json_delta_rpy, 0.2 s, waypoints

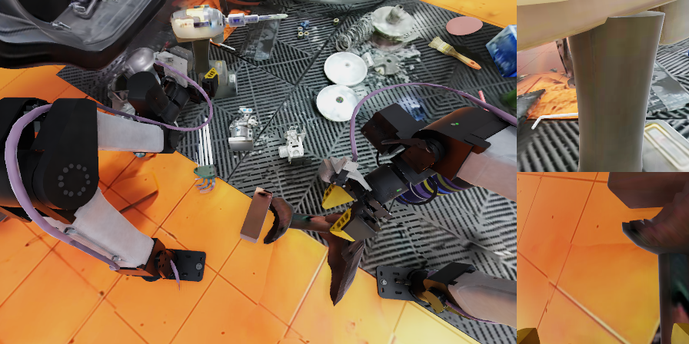R 130 -67 148, -50 66 -56, 76 2 -64, 66. L 503 276 138, 96 -27 -6, -27 -95 -16, 94. Camera 78 61 563, 31 6 -95, 7 -100 -3

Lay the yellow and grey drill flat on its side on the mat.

{"right": {"position": {"x": -0.1, "y": 0.3, "z": 0.5}, "rotation": {"roll": 0.2, "pitch": 0.1, "yaw": 0.0}, "grip": 0.70}, "left": {"position": {"x": 30.2, "y": -6.4, "z": -5.7}, "rotation": {"roll": 0.5, "pitch": 2.2, "yaw": -0.5}}}
